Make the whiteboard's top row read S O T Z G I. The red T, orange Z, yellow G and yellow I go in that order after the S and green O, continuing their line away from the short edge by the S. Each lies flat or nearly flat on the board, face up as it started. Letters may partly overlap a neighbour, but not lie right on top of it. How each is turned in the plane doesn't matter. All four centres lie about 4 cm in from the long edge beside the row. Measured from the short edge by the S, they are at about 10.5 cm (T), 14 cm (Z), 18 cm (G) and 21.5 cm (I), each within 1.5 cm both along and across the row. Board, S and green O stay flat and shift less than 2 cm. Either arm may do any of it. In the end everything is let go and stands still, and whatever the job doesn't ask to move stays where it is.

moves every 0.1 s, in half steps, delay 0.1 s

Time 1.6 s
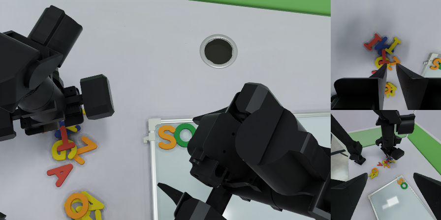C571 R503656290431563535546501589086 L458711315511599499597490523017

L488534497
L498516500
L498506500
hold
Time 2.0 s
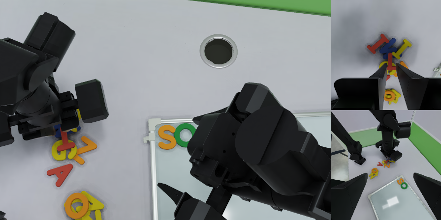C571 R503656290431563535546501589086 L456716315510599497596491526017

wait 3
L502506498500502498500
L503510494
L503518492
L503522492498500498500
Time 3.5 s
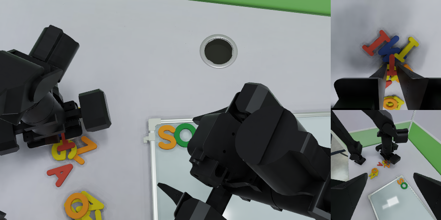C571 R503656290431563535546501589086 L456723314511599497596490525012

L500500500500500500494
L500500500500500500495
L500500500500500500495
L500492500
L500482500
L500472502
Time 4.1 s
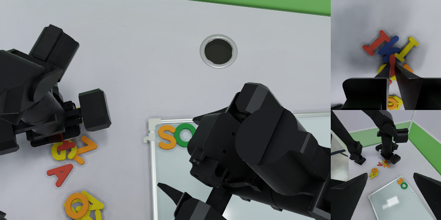C571 R503656290431563535546501589086 L456722314511599497596490525006

L500470500
L500480500
L500494500
hold
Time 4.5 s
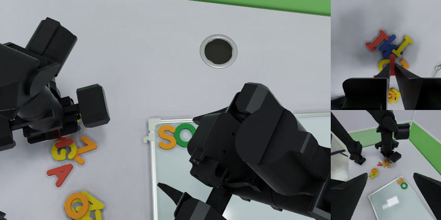C571 R503656290431563535546501589086 L456717314511599497596490525006

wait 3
L510490501500502500495
L522482500
L557478502500504504495
L585480503502506504495
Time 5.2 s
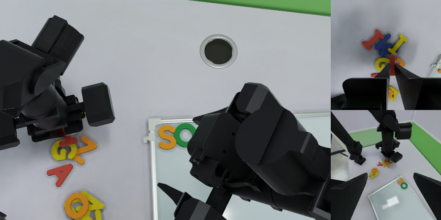C571 R503656290431563535546501589086 L460715314511599496597490523006

L611482503503508506495
L621488502503508506495
L629492503503510506495
L627498503503508506495
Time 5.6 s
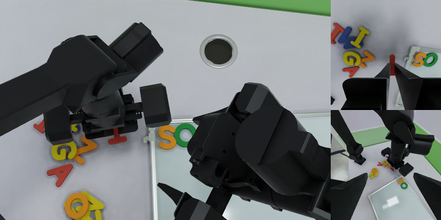C571 R503656290431563535546501589086 L482712314507600498598494517006

L623504503503508506495
L617510504503508506495
L601516504502506504495
L585522501502506504495
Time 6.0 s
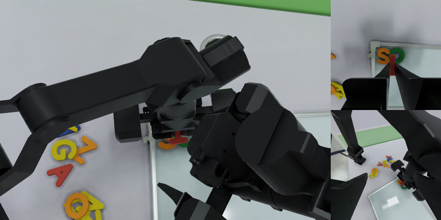C571 R503656290431563535546501589086 L506714314503600499599497512006

L559530502
L542534502
L520530500
L508522501
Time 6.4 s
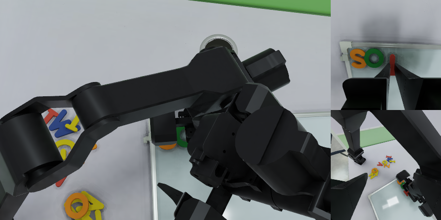C571 R503656290431563535546501589086 L517720314501600500600499509006

L502510500
L500504500
hold
hold
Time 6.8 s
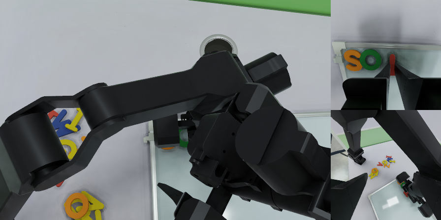C571 R503656290431563535546501589086 L518722314501600500600499509006

L498502502
L498504502
L496504504
L496504504
L498502502500500500514
L498502500500500500510
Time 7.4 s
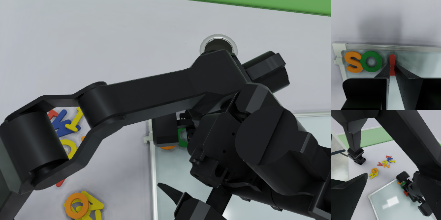C571 R503656290431563535546501589086 L518723315501600500599499510007

L498502500500500500509
L500500500500500500495
hold
hold
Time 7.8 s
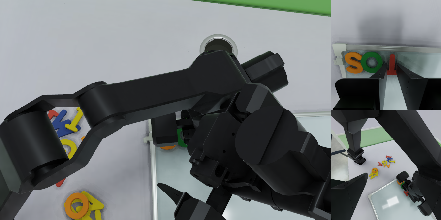C571 R503656290431563535546501589086 L517723315501600500599499510016

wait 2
L500484500
L498470500
L466458498498490500509
L433458493498480498509
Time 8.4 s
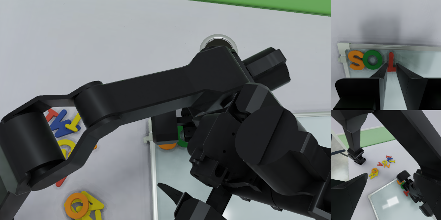C571 R503656290431563535546501589086 L516719315501600500599499510018

L402468490498472498514
L386480486498468498508
L380490484496466498514
L378496485496466498507
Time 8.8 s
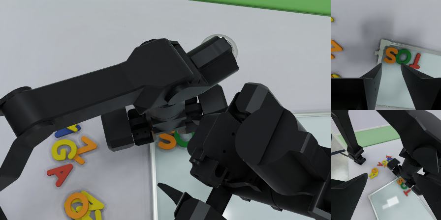C571 R503656290431563535546501589086 L497713313502600499596498529037

L380502486498466496514
L380506486498468498508
L390514485496470498505
L400518486498474498500
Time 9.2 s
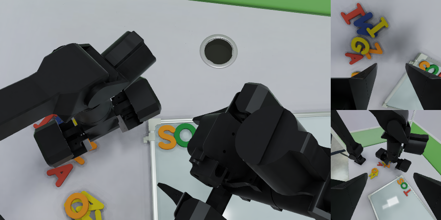C571 R503656290431563535546501589086 L472713311504600498586497551052

L421522490498482498500
L437526492498486498500
L465526496500494500500
L483524496
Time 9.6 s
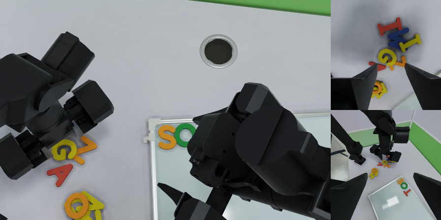C571 R503656290431563535546501589086 L457717309505600497579497561051

L496512498
L496504498
hold
hold
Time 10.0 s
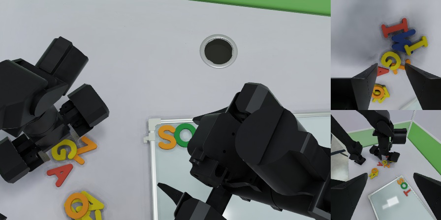C571 R503656290431563535546501589086 L456719308506600497579497561051

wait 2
L500508500
L502514502
L502520500
L502520500500502500500
